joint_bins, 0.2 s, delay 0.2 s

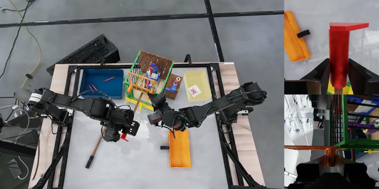R joints 17 88 60 12 66 -78, 45 -32 269, 77 62 -15, -7 -16 -98, 17. L joints -12 96 89 -61 3 99, -90 81 189, -13 -36 -92, 35 86 -39, 21. Camera -277 -1 1026, 40 1 -92, -1 -100 -1

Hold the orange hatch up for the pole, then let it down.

128 128 128 128 128 128 0 135 130 130 127 131 134 0
